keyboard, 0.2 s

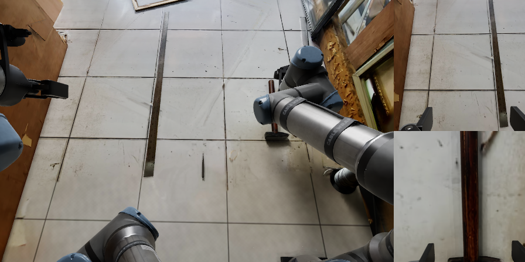R 297 829 498, 0 100 0, 100 0 -8, 88. L -339 462 336, -1 88 47, 100 2 -1, 88. Camera 892, -1 89 47, 100 1 0

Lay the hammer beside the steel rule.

R> d1 f6 w7 x29 L> x1
